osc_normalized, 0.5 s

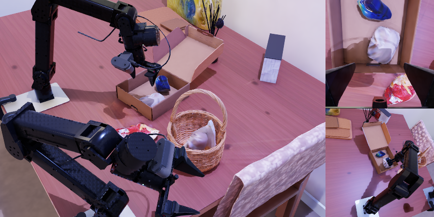R 166 -453 199, 74 -50 -46, 63 76 19, 88. L 306 90 118, 18 -3 -98, 34 -93 10, 87. Camera -141 -849 854, 37 67 -64, 87 -49 0

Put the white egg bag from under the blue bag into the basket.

[0.000, 0.000, 0.000, 0.000, 0.000, 0.000, -1.00, -0.067, -0.031, -0.094, 0.025, -0.030, -0.215, -1.00]
